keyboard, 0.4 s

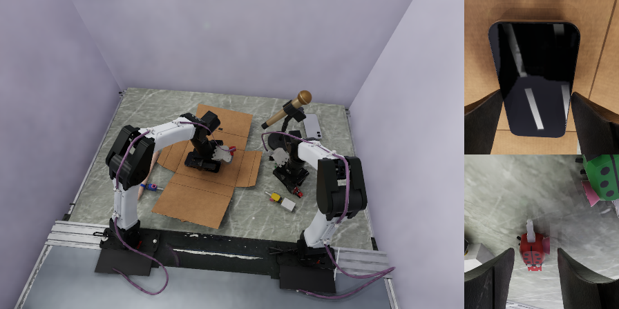R 266 904 411, 0 100 -1, 74 1 68, 47. L -95 887 513, 24 97 -4, -25 2 -97, 72. Camera 924, 2 85 53, 100 -2 0

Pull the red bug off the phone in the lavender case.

R> r16 s1 L> d6 f17 w2 i1 j1 x41
